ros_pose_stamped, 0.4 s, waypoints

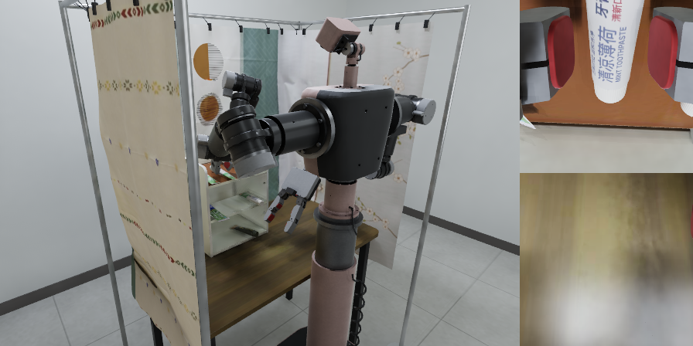R 297 3 121, 0 66 -75, 100 1 1, 106. L 506 138 349, 54 2 -84, -3 100 0, 47. Camera -596 848 805, 72 -60 -34, -64 -77 0
right_pose: {position: {x: 0.2974, y: 0.0034, z: 0.1211}, orientation: {x: -0.659, y: -0.665, z: -0.249, w: 0.247}}
right_gripper: {position: 0.1056}
left_pose: {position: {x: 0.5058, y: 0.1380, z: 0.3491}, orientation: {x: -0.016, y: 0.959, z: 0.004, w: 0.283}}
left_gripper: {position: 0.0469}

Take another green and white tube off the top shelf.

right_pose: {position: {x: 0.2956, y: 0.0029, z: 0.1195}, orientation: {x: -0.659, y: -0.665, z: -0.249, w: 0.247}}
right_gripper: {position: 0.1060}
left_pose: {position: {x: 0.4999, y: 0.1433, z: 0.3472}, orientation: {x: -0.021, y: 0.959, z: 0.005, w: 0.283}}
left_gripper: {position: 0.0520}
